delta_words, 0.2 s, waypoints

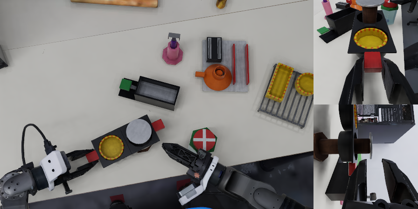R 23 847 141, -88 -1 48, 1 -100 0, 18. L -147 886 125, 85 34 41, 44 0 -90, 22. Camera 958, 0 96 27, 100 0 0

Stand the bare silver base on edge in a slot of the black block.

R right 1 down 1 away 1 cw 1 close 1 L right 0 tipaway 0 close 14
